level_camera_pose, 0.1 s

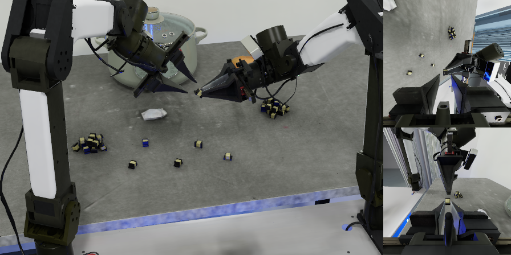R 30 592 1079, -95 22 -24, -24 1 97, 12. L -8 571 1072, 73 66 16, 65 -75 14, 27. Camera 748, 0 53 85, 100 0 0
R508648520405522476476501597012 L498643518573566516565425514027

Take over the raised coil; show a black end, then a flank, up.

R507648521405522479478499598000 L498643518573567516565426514026
